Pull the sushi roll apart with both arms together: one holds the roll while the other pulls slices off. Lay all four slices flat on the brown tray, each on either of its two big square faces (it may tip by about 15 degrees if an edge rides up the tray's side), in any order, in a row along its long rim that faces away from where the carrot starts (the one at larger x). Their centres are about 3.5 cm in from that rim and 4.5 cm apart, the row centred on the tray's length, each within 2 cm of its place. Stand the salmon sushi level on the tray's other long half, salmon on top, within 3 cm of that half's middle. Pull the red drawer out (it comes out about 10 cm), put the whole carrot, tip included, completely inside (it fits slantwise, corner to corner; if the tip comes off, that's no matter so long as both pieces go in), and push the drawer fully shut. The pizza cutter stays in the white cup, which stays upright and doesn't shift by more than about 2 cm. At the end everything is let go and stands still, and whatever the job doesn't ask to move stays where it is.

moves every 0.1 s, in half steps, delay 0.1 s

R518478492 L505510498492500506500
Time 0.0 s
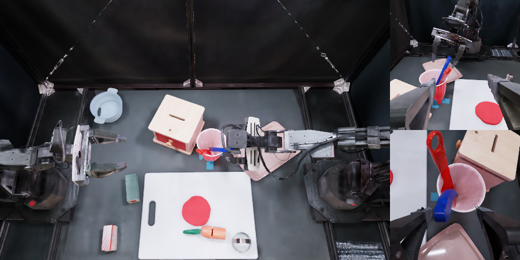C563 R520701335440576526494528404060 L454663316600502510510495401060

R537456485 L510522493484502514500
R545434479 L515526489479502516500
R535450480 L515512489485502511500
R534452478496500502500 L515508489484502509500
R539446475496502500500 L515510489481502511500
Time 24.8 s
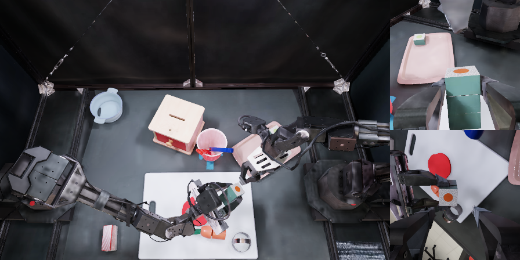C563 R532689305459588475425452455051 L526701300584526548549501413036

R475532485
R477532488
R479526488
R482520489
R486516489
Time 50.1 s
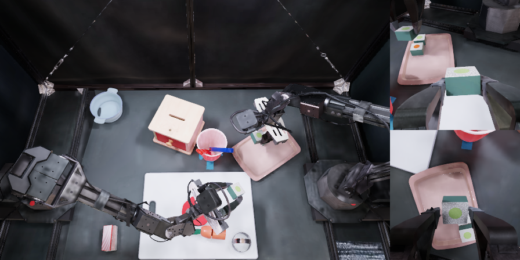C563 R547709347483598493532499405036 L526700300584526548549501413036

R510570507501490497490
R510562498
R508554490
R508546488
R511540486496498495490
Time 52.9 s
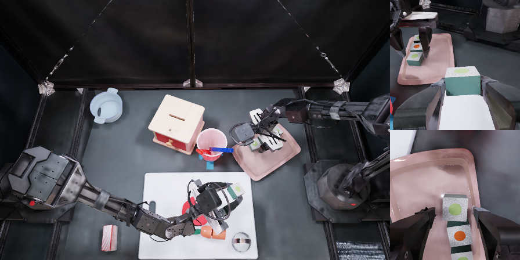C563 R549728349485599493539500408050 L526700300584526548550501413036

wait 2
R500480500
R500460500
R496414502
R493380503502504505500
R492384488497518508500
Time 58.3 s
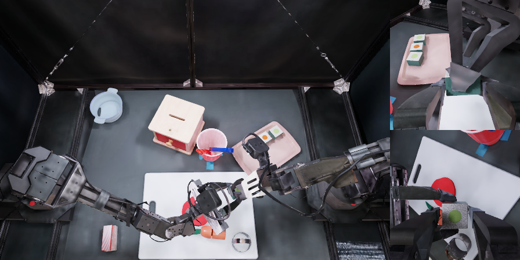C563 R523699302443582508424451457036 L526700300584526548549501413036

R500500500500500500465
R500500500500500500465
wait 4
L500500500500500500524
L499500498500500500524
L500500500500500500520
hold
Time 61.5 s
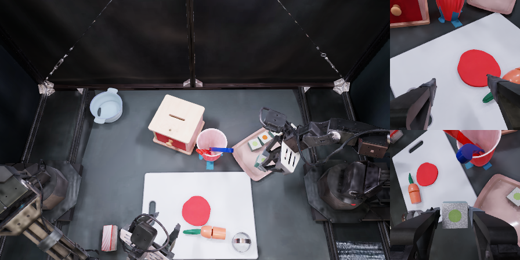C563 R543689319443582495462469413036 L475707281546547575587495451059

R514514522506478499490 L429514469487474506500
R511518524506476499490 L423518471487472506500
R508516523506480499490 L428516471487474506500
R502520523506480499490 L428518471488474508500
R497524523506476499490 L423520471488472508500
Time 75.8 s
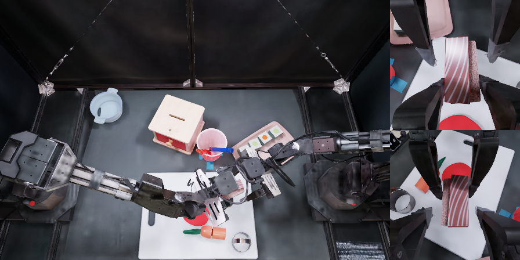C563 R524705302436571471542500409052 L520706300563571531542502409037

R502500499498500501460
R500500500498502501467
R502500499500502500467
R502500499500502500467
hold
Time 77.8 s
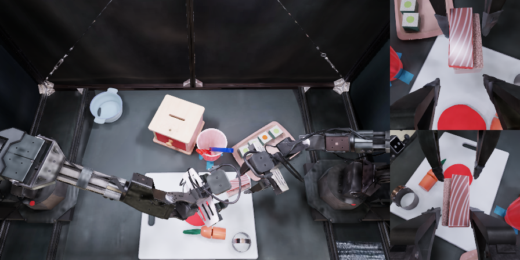C563 R530698305435570471542501409034 L514699298563570532544502410050

R560500554498494496490 L414504504512482492500
R541502536 L440506508511488495500
R540508535497496499490 L442510513513488494500
R545516541499492498490 L432514515512482492500
R553522553497494497490 L421516519514480492500
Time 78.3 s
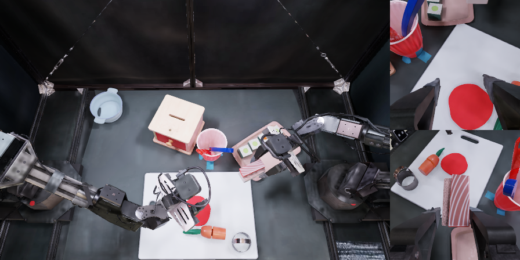C563 R541697315437571469546502411034 L498698299564563544556502417050

R537518538 L441514511514488496500
R537524534495496498490 L445518523514486496500
R542532538497494499490 L440524536515480493500
R550538552497496499490 L430526545516478491500
R533526533 L452520529514486496500
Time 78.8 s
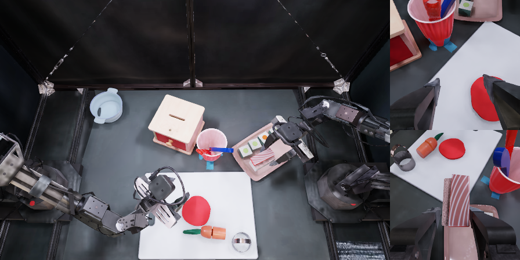C563 R550701325439571466550502413034 L485700304560555558568502427050

R530530528495498498490 L461524540512488497500
R534536531496494500490 L461530555514484496500
R542542544 L455536569515478495500
R531530534 L467528557513484499500
R526536528498498501490 L472536563513484500500
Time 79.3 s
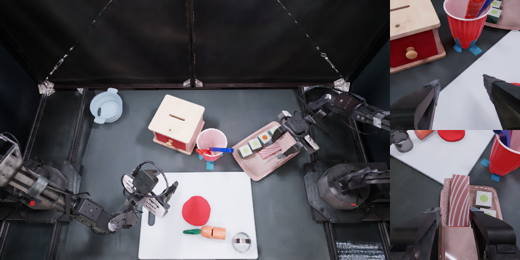C563 R558709333440571464551500414034 L476703313557546568577501436050

R526546528498494501490 L476542573513484499500
R533556533 L474546587515480500500
R525542526 L476538568512484503500
R515536513 L477536561512486503500
R504534505 L478536558512488501500
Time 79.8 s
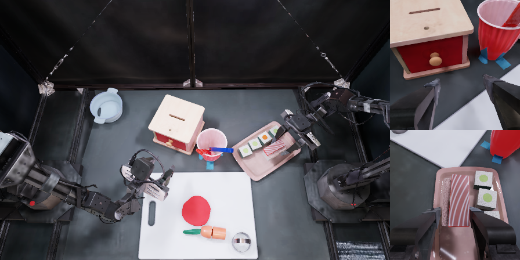C563 R564718339440571462553500415034 L473708326551540576584499445050

R503534501 L478536558510488502500
R502530499 L478532552509488505500
R503524497 L481530544509490505500
R502520495 L482528537509492505500
R503518492 L481526531507494506500
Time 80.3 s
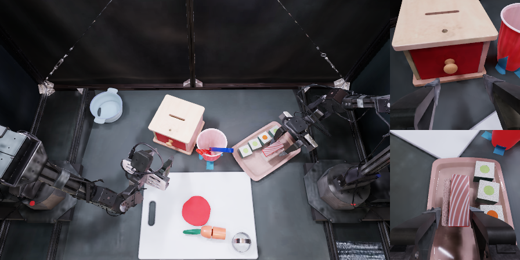C563 R564724341441571463554501416034 L471711335547535581587498451050

R502518490 L484520523505496506500
R502518490 L485518516505496506500
R502518490 L485518511503496507500
R503520492 L485518511503498507500
R504516489 L485518511506498508500
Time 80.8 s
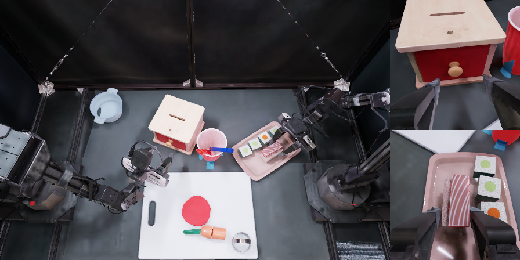C563 R564728341440571463554501416034 L471712337546534582588498452050

R504510489 L487516510505498506500
R504504489 L488512508502498505500
R503502488 L494506505
R503502488 L496504502
R500502491
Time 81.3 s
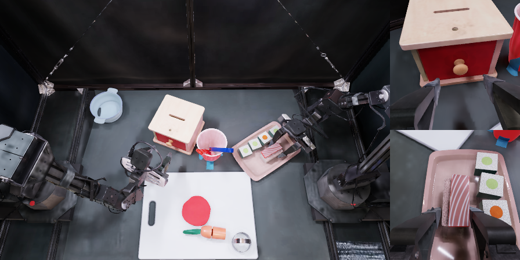C563 R565729341440571463553501416034 L470714338544534583588500453050

R499500494
hold
hold
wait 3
R502500499500498500514 L511514519500504500500
R500500500500498500514 L523526540500508500500
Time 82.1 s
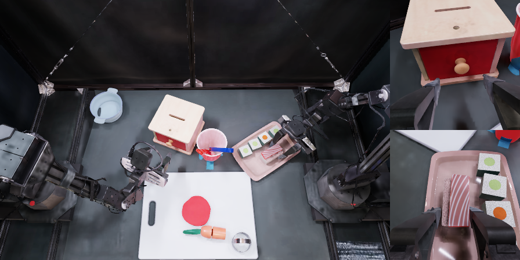C563 R565729340440571462554500416034 L469714338544534583588501452050

R500482500500498500512 L528536556500510500500
R501464502 L531536558500510500500
R499438503 L522522534500508500500
R496422506504500498500 L515508513
R496414506 L513498499
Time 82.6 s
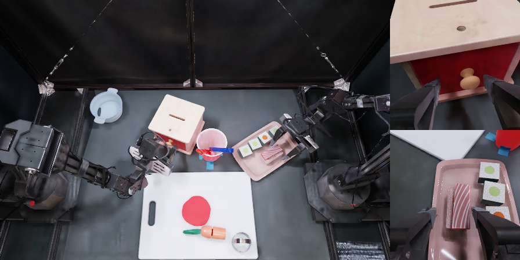C563 R565722339441570460554498416047 L473721349548535580585503448050

R496438506 L510496498
R476452491507502492500 L509496496
R459458477510504482500 L508496498
R444454464514504478500 L508498498
R462470475512500488500 L505496498
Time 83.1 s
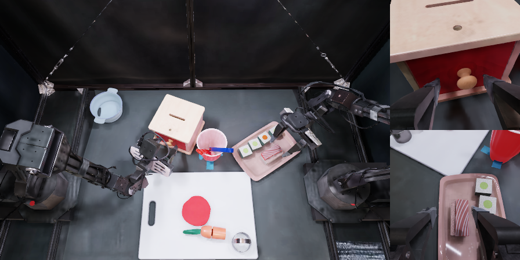C563 R561710335445575464551495414047 L474721348549535580585503447050

R461474476512502488500 L505496498
R451476474511510482500 L504496498
R435470459514506478500 L504496498
R451474474514500487500
R450472477512502488500
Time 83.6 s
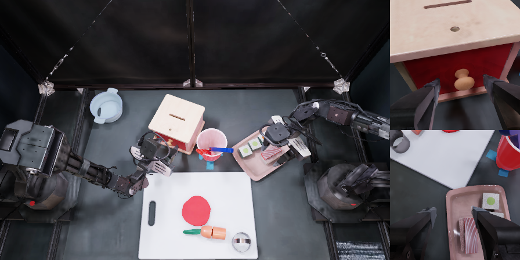C563 R552706326457585470546492412047 L474721348549535580585502447050

R443470476512508483500
R430466462516506482500
R446472474513502490500
R444476473513502490500
R437478472512508483500
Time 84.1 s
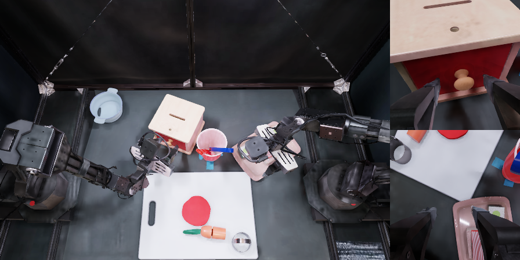C563 R543703318470593477540491409047 L474721348549535580585502447050

R425476455513506481500
R442480469511500491500
R442484469511502491500
R434486466511508486500
R423488452511506482500
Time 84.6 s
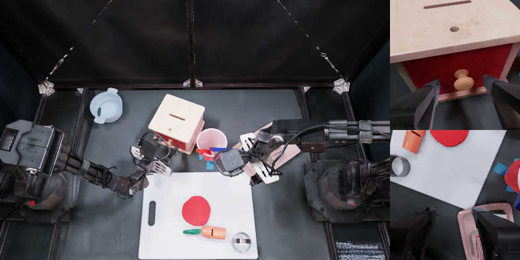C563 R532702311484598485533491406047 L474721348549535580585502447050

R442488465508502490500
R441492467508502490500
R432496463509506487500
R424498449512508483500
R442494460509502491500
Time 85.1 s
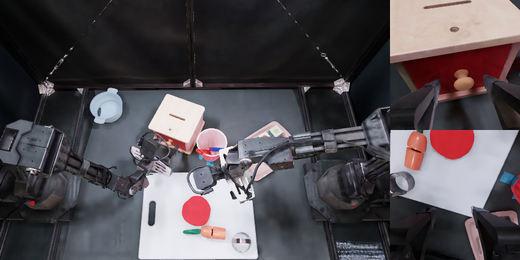C563 R521703302500600492527493404047 L474721348549535580585502447050

R443498462507504492500
R435504459508506488500
R427510450510508484500
R444500460507504492500
R444502460507504492500
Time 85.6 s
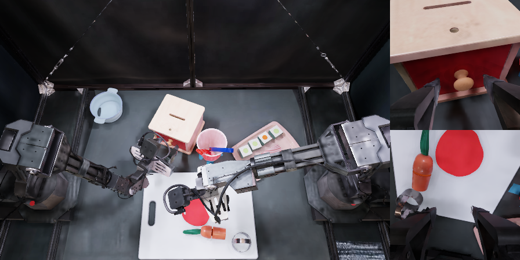C563 R511708293516599498521495402047 L475721348549535580585502447050

R436504457508506490500
R432508452509508485500
R446500459505504491500
R450494463505504496500
R453492469504504498500
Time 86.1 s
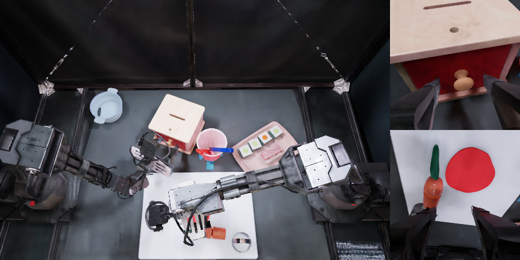C563 R501713285530595503516498401047 L475721348549535580585502447050

R457492469504504498500
R461488472502502499500
R465486476503502501500
R470482478
R472482482501502506500
